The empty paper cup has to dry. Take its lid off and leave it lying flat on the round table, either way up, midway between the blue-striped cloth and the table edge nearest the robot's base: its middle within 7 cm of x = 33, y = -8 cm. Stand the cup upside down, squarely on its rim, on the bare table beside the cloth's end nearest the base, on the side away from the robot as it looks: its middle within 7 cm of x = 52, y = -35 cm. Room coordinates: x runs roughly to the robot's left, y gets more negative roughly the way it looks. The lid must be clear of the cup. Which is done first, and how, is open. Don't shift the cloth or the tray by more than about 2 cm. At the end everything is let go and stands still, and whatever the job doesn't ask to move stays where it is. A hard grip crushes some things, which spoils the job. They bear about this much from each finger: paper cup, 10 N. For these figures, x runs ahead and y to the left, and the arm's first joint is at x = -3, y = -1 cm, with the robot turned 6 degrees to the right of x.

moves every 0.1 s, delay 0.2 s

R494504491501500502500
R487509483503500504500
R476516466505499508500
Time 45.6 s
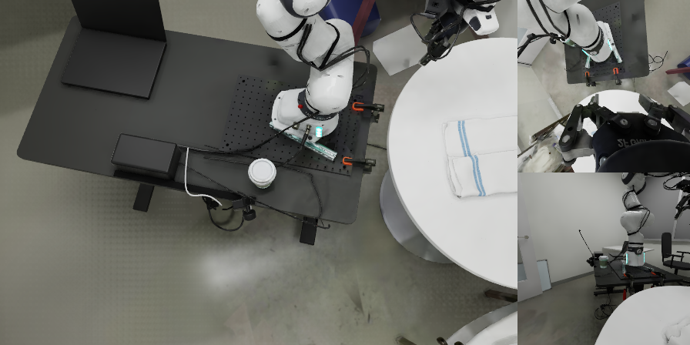C573 R609766419467593483529527592089e516674412

R466521451507499511500
R459524441508499513500
R455524438509499514500
R454524439509498514500
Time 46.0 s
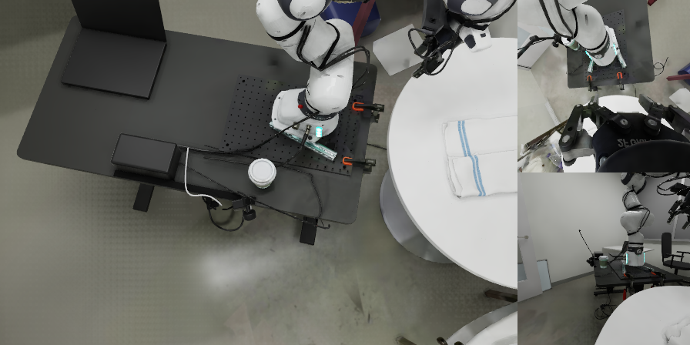C573 R603772410459591487527525593089e516674410

R454523440509498514500
R454523442509498514500
R455524442509498515500
R456525442510498515500
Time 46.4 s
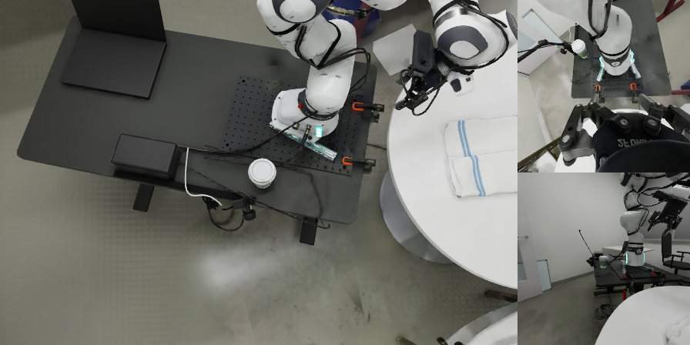C573 R590780392447585495522520595089e518673409

R457526442510499515500
R459528443510499515500
R459529444510499514500
R456529449509499514500
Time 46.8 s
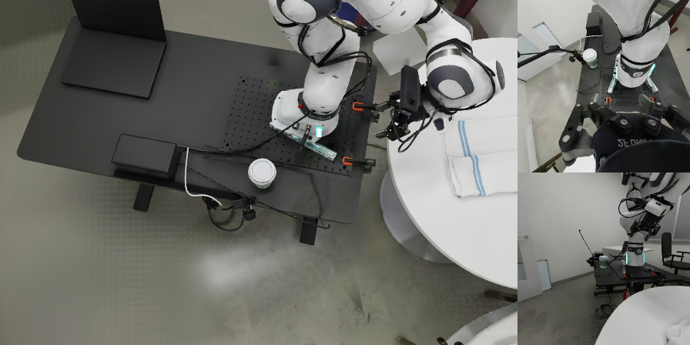C573 R575788372433575501518514597089e527671406

R454529454509499513500
R449529461508499512500
R445528466508499511500
R439528475507499509500
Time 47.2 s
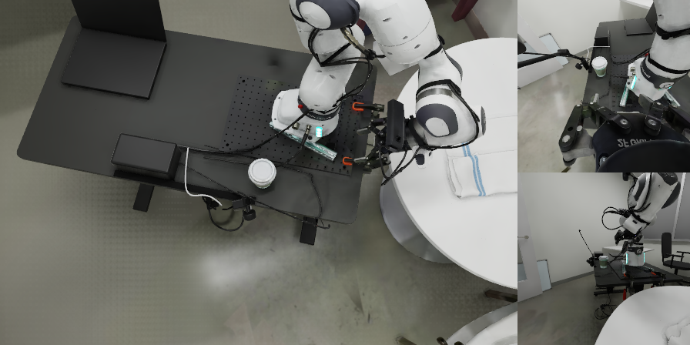C573 R562795360425565506516509598089e537669401

R435528481507499508500
R432527487506499507500
R431527490506499506500
R435526494505499504500
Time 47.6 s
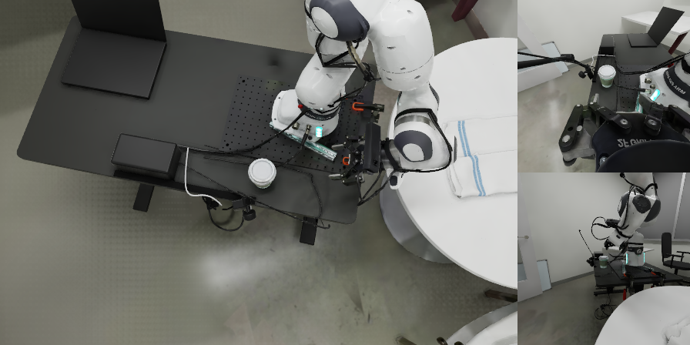C573 R544803352418556509515505599089e545669393

R439525497504500503500
R447522501503500502500
R452521503
R463517503
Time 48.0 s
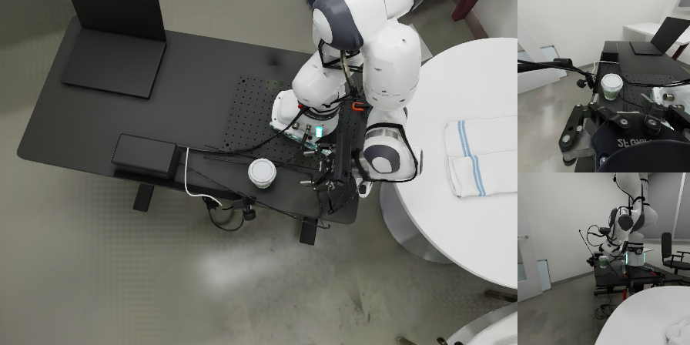C573 R524810350414550511513501599089e548670387

R472514503
R484509502
R492506500
R497503499
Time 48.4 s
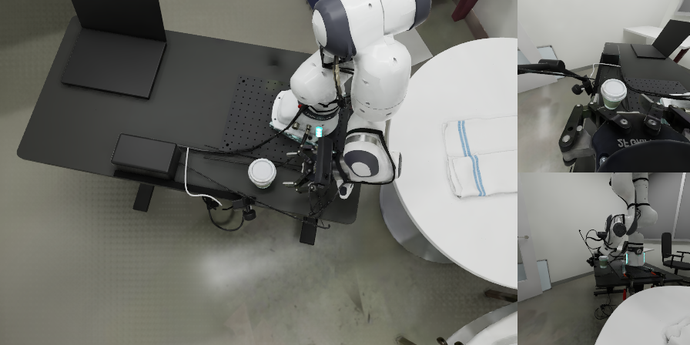C573 R512815351413548512513499599089e549671382

R498503499
R498502499
R498502499
R498502500
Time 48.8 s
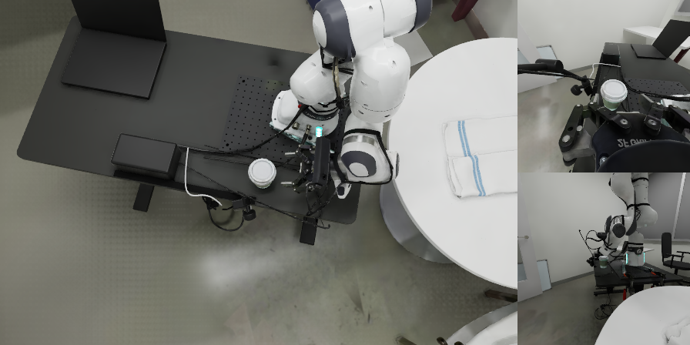C573 R512815351413549512513499599089e549671382

R498501501
hold
hold
hold
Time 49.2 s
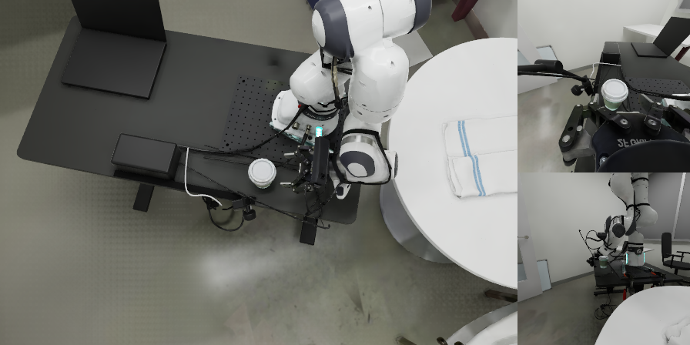C573 R512816351414549512514500599089e549671382

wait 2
R490505502
R480511504
R471517507500502499500
R469518508
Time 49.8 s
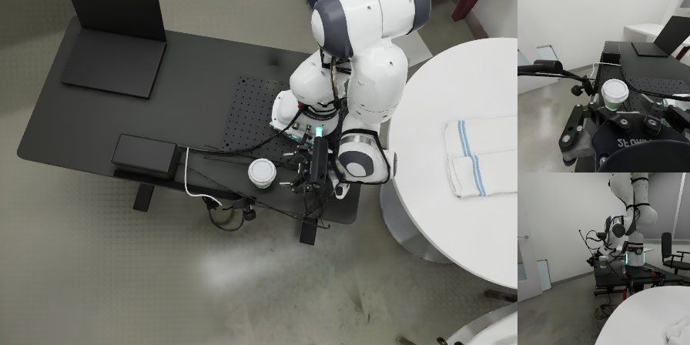C573 R510816351414550511513501599089e548671381

R472518507
R481513504
R484511502
R486510500
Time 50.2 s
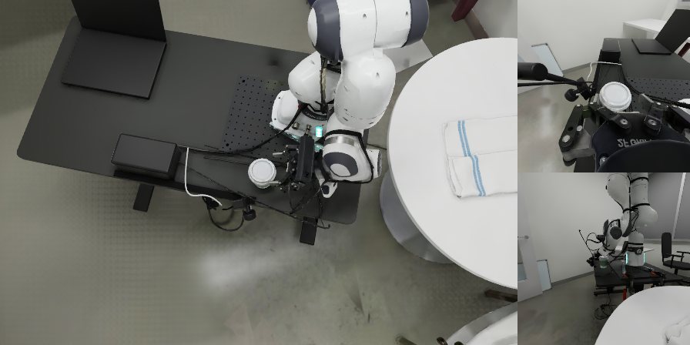C573 R502821353415552512515501599089e547672378

R485509499
R486509498
R488507497
R488507496
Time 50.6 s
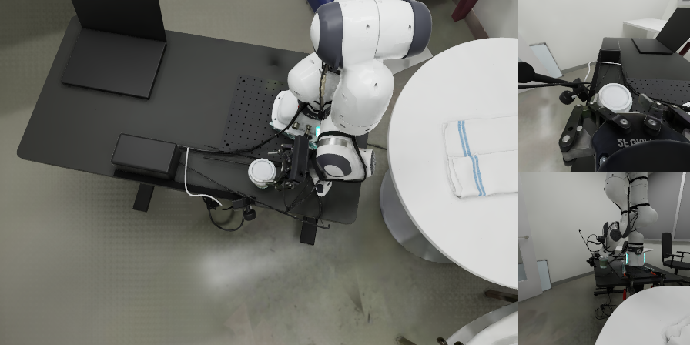C573 R499823355415552512515501599089e549674374

R488507495
R487507495
R488506495
R491504495
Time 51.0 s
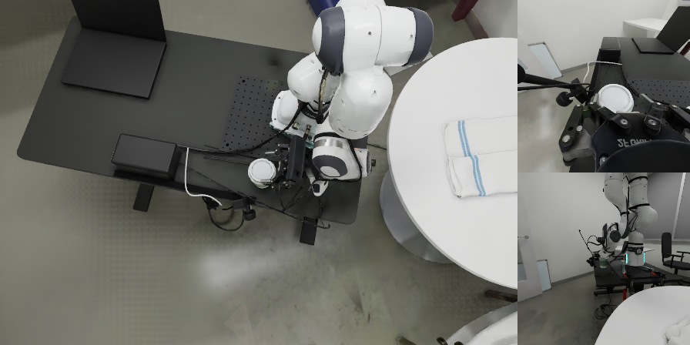C573 R497825356415552512515501599089e549675372

R493503495
R495502494
R495502494
R495502494
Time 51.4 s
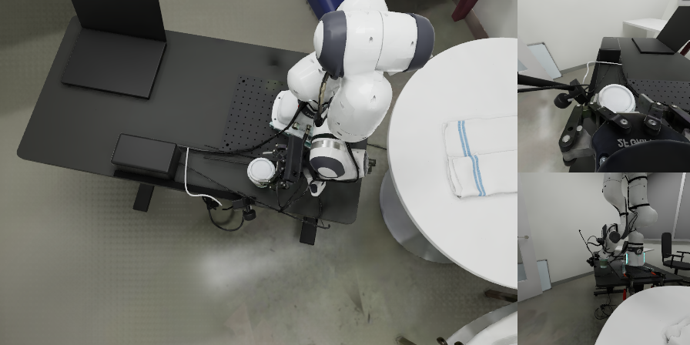C573 R495826356415552513515500599089e550676369

R496502495
R497502497
R498501499
hold
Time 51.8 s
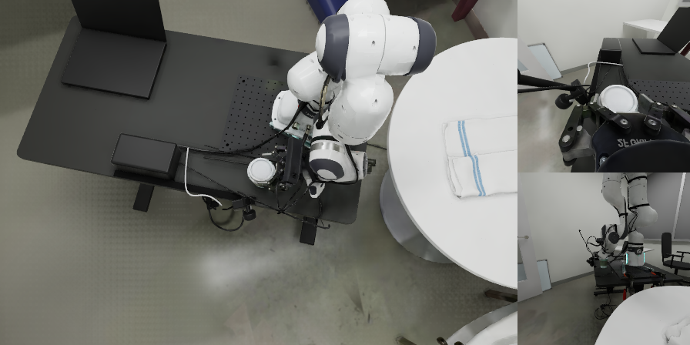C573 R494826354415551513515500599089e551676368

hold
hold
hold
hold
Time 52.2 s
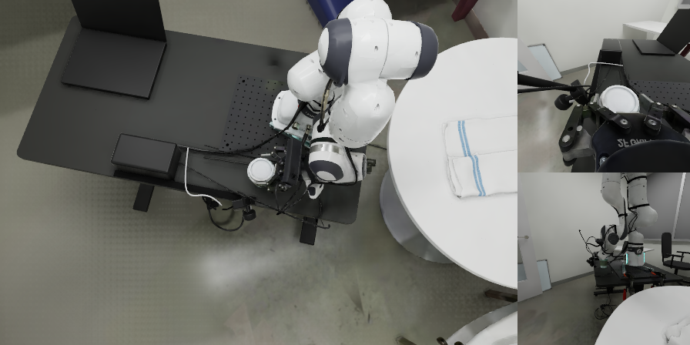C573 R494827354414550513515500599089e552677367

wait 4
R501499500
R501498500
R501498500500500500462
R501498500500500500462
R501498501500500500464
R501498501500500500472
R500498502501500501472
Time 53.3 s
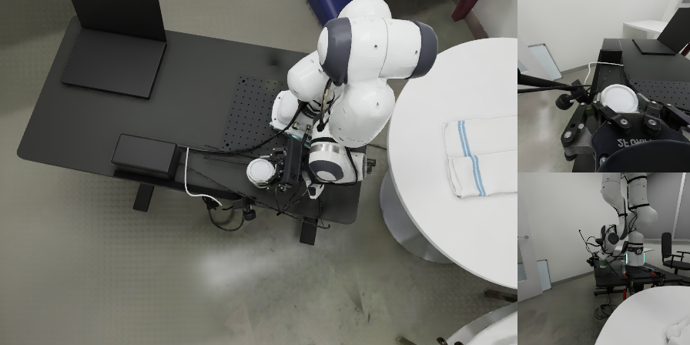C573 R494826354415550513515501599079e552677367

R500498502501500501472
R504489501501500504490
R507479500502500507490
R524472498502501508490
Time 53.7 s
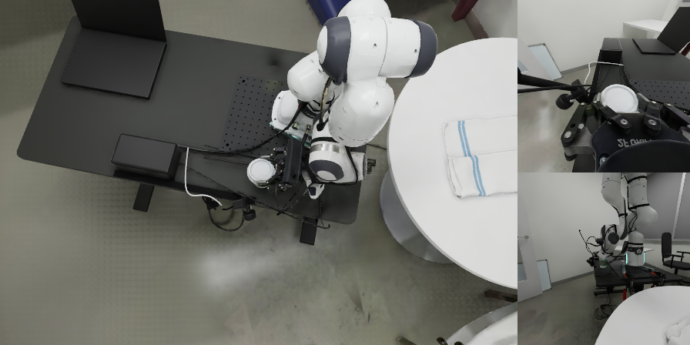C573 R494826354414550513515501599079e552676368

R541468495502501508490
R560471491502500505490
R572475488502500503490
R577480485502502502490
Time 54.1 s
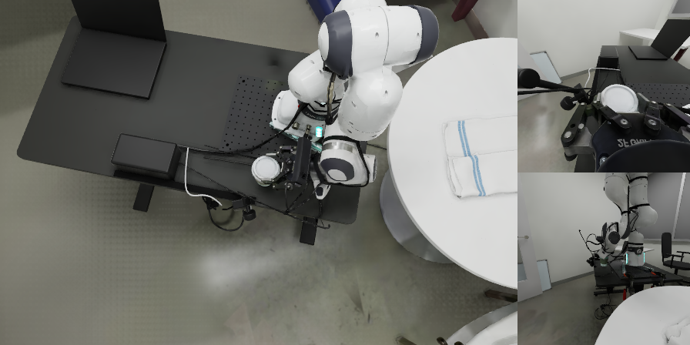C573 R500820354412544515518501598079e552675372

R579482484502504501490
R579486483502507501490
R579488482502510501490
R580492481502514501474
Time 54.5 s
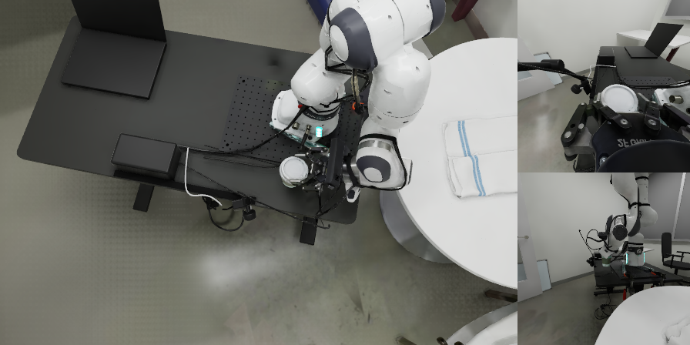C573 R526813350412545518521502598077e558673378

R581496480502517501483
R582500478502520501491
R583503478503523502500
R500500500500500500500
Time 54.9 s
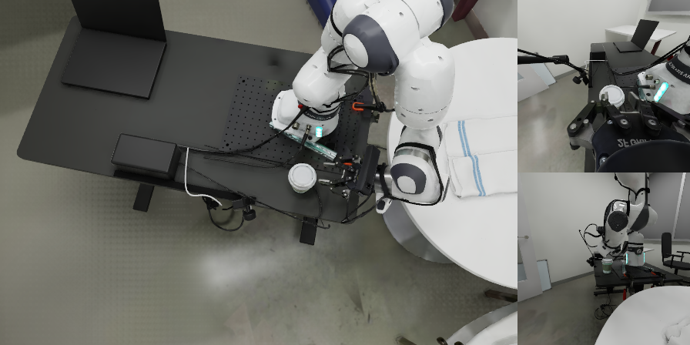C573 R545809346417548529535503594051e562674378

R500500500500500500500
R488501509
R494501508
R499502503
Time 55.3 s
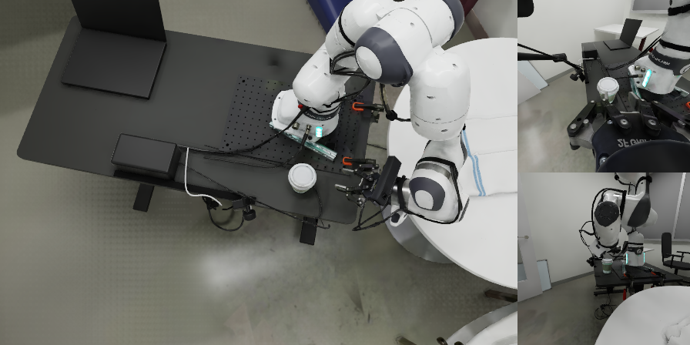C573 R554807343421548538545503589051e567677375

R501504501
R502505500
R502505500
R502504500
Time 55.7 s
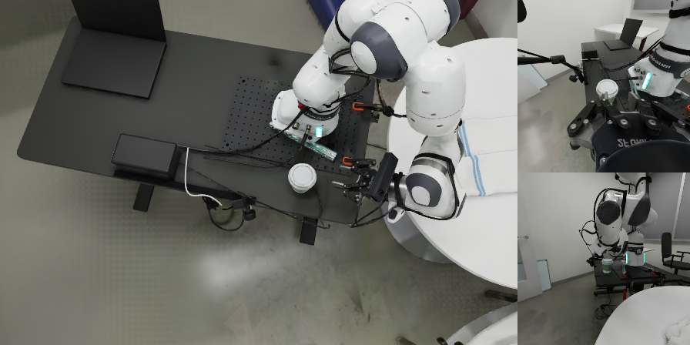C573 R553806344421549537544503590051e565676376

R502502499
R501502499
hold
hold
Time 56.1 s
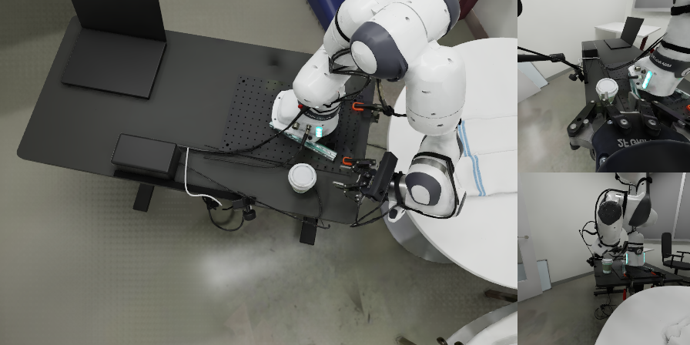C573 R554807344421550536543503590051e565676376

hold
hold
hold
hold
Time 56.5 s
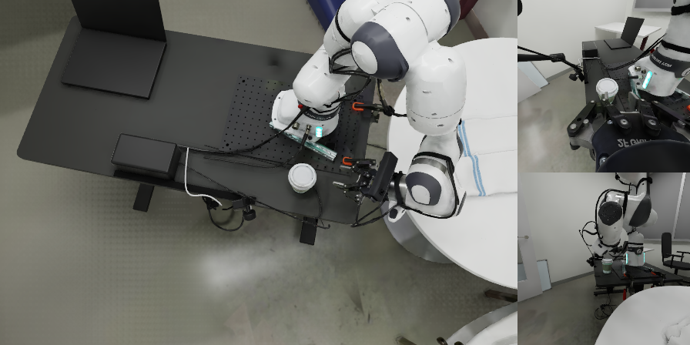C573 R554807344421550536543503590051e566676376

R501500498
R502499498
R502499498
R501499499
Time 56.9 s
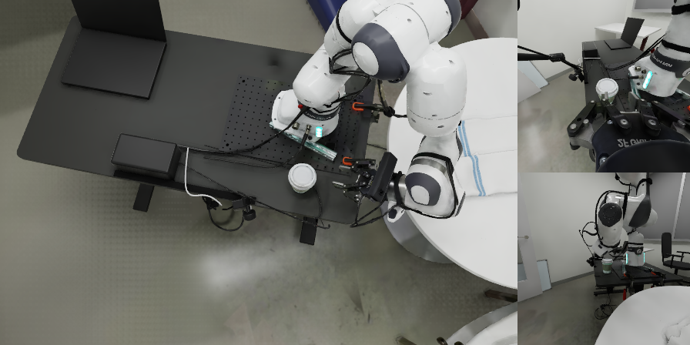C573 R553808344421549536543502590051e566676376

hold
hold
hold
R496502501500498500538
R493505503500496500538
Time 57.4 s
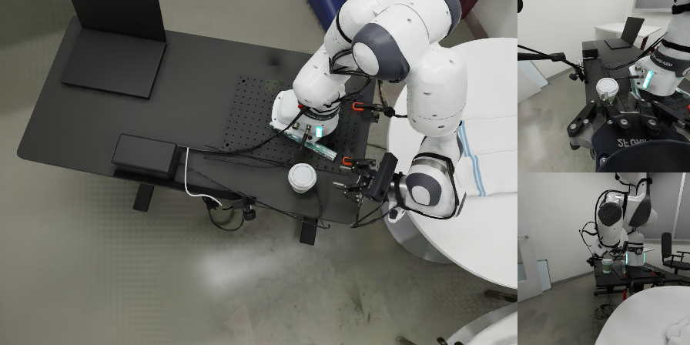C573 R554808344421550536543503590051e566676376

R487510505501492499536
R482515508501489499527
R479517511501487498517
R477518513501487498508
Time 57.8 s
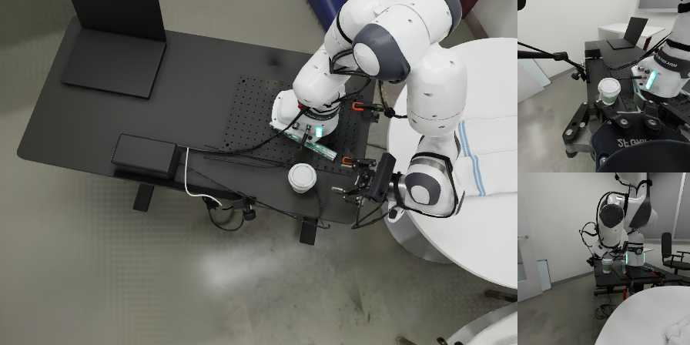C573 R552809343419549533539503592077e566676376

R478517514501487497500
R478517514501487497500
R482513512500489497500
R485510511500491497500
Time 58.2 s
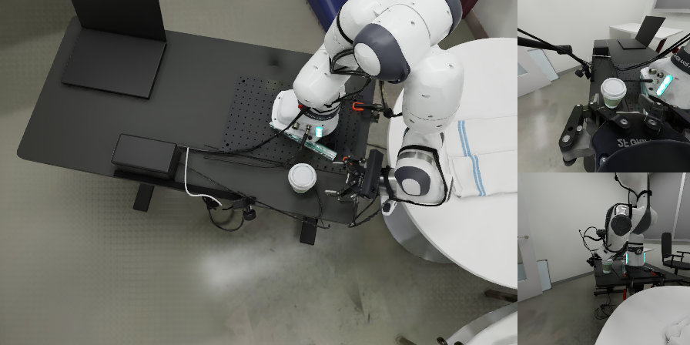C573 R545815345415549521525501597089e567676376

R491506509499495497500
R495502508499497497500
R498500506498499497500
R499499506498500497500
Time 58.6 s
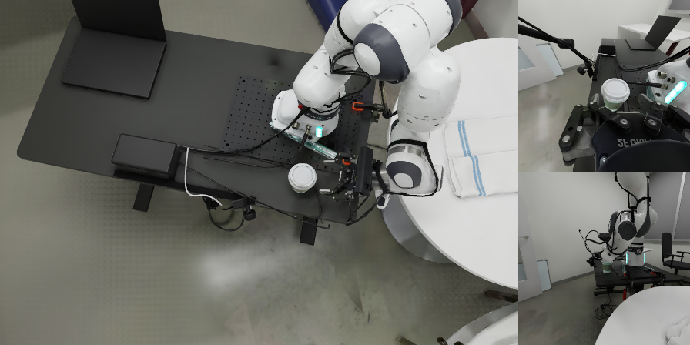C573 R541818346414549516517499598089e567676376

R499499506498500497500
R499498506498500497500
R498498505498500498500
R499498504
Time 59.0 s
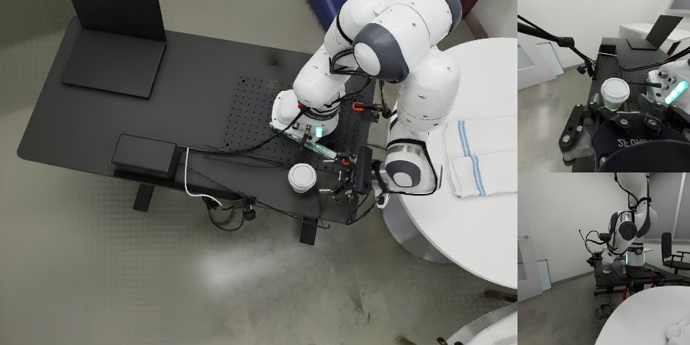C573 R541818347415550515517499599089e566676376

R499499502
hold
hold
hold
